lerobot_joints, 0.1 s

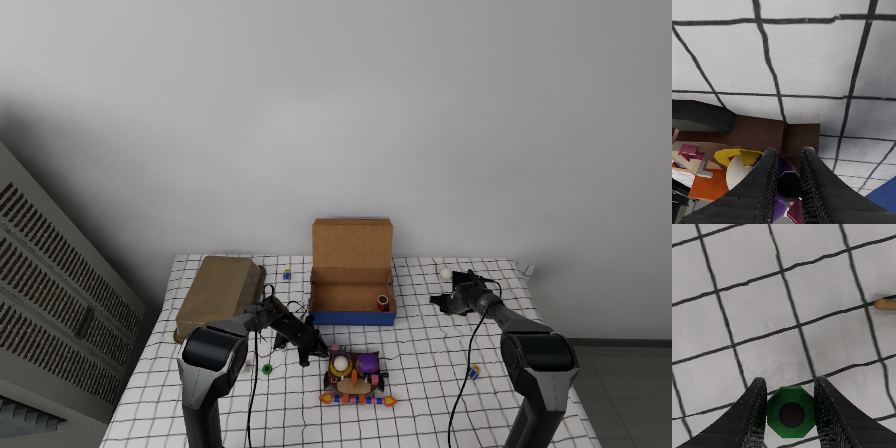R joints 2 111 -67 -9 29 20, 423 -302 44, 33 -6 -94, -19 -98 -1, 26. L joints -13 112 -57 -55 52 -65, 282 87 42, -13 -60 -79, 99 -3 -14, 13. Camera -67 48 936, 69 1 -73, 1 -100 0
{"right_j1.pos": 2.1, "right_j2.pos": 111.3, "right_j3.pos": -66.7, "right_j4.pos": -9.3, "right_j5.pos": 29.4, "right_j6.pos": 19.7, "right_grip.pos": 26, "left_j1.pos": -13.2, "left_j2.pos": 111.9, "left_j3.pos": -56.9, "left_j4.pos": -54.5, "left_j5.pos": 52.2, "left_j6.pos": -64.6, "left_grip.pos": 13}

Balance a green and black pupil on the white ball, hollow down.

{"right_j1.pos": 7.9, "right_j2.pos": 106.9, "right_j3.pos": -68.0, "right_j4.pos": -7.4, "right_j5.pos": 31.8, "right_j6.pos": 16.9, "right_grip.pos": 22, "left_j1.pos": -13.2, "left_j2.pos": 111.9, "left_j3.pos": -56.9, "left_j4.pos": -54.5, "left_j5.pos": 52.2, "left_j6.pos": -64.6, "left_grip.pos": 7}
